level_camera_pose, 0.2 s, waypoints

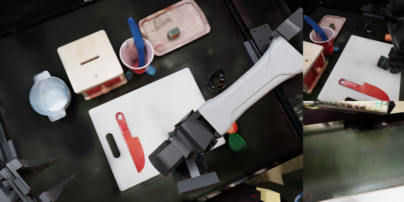R 86 701 -30, 10 87 -49, -97 -3 -25, 34. L -184 489 -50, 63 49 60, 69 -1 -72, 45. Camera 735, 0 98 19, 100 0 0
R521675242510587451403497475034 L454622237563549560569499428045

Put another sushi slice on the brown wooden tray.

R520667237512577438404493473000 L454622237563549560569499428044
